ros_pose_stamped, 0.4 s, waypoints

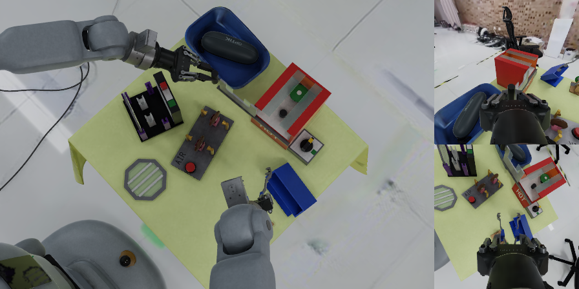R 521 -191 233, 32 11 -94, 85 -46 24, 44. L 681 113 181, 54 -66 -53, -77 -63 0, 19. Camera 361 -228 1448, 15 16 -98, 72 -69 0
right_pose: {position: {x: 0.5215, y: -0.1912, z: 0.2332}, orientation: {x: 0.839, y: 0.516, z: 0.168, w: 0.039}}
right_gripper: {position: 0.0444}
left_pose: {position: {x: 0.6814, y: 0.1132, z: 0.1806}, orientation: {x: 0.791, y: -0.373, z: 0.438, w: 0.209}}
left_gripper: {position: 0.0190}

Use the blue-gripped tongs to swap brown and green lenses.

right_pose: {position: {x: 0.5257, y: -0.2186, z: 0.2385}, orientation: {x: 0.793, y: 0.604, z: 0.048, w: 0.066}}
right_gripper: {position: 0.0421}
left_pose: {position: {x: 0.6814, y: 0.1132, z: 0.1806}, orientation: {x: 0.791, y: -0.374, z: 0.438, w: 0.210}}
left_gripper: {position: 0.0127}
